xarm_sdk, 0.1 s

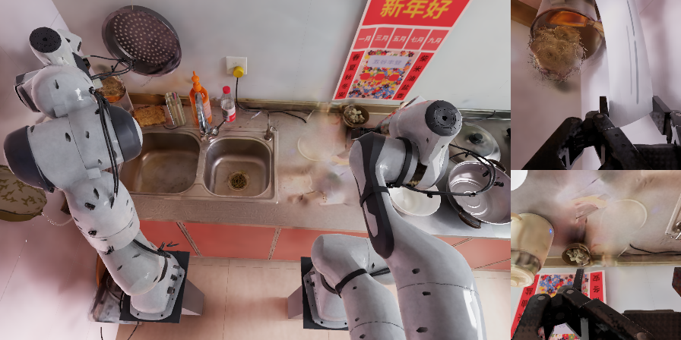R 347 -365 405, 49 -1 -87, 0 100 -1, 88. L 601 646 352, 47 39 -80, -58 81 6, 47. Camera -177 -23 1112, 49 0 -87, 4 -100 2
right.set_servo_cartesian([346.9, -364.5, 405.0, -179.6, 29.5, -179.8])
right.set_gripper_position(850)
left.set_servo_cartesian([600.6, 646.5, 352.3, 176.0, 37.1, -147.0])
left.set_gripper_position(455)

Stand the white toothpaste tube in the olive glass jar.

left.set_servo_cartesian([600.1, 644.1, 362.7, 175.3, 38.8, -148.6])
left.set_gripper_position(66)
